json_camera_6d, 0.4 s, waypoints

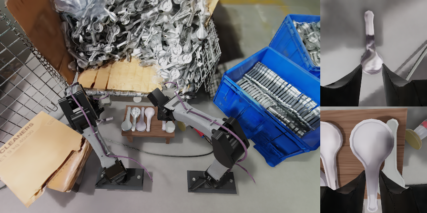R 22 53 895, -1 0 100, 100 7 1, 20. L -376 53 1037, 36 41 84, 33 78 -53, 32. Camera 1006, 0 -51 -86
{"right": {"position": [0.022, 0.053, 0.895], "rotation": [0.069, -0.998, 0.000, 0.998, 0.069, 0.009], "gripper": 0.020}, "left": {"position": [-0.376, 0.053, 1.037], "rotation": [0.870, -0.471, -0.148, 0.334, 0.781, -0.527], "gripper": 0.032}}

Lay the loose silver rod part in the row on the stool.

{"right": {"position": [0.010, 0.047, 0.896], "rotation": [0.058, -0.998, -0.013, 0.998, 0.057, 0.034], "gripper": 0.000}, "left": {"position": [-0.374, 0.055, 1.037], "rotation": [0.864, -0.480, -0.153, 0.337, 0.777, -0.532], "gripper": 0.031}}
